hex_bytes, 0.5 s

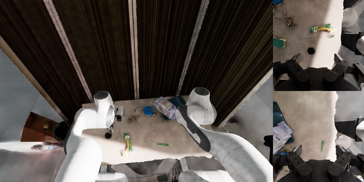R 309 827 448, 1 100 1, -2 1 -100, 85. L -181 828 444, 1 100 3, 5 3 -100, 85. Camera 1131, -2 74 67, 100 2 0

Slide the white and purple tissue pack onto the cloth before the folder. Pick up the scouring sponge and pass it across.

6F84FD9188038029C10037E05CD9E288D8A253A000
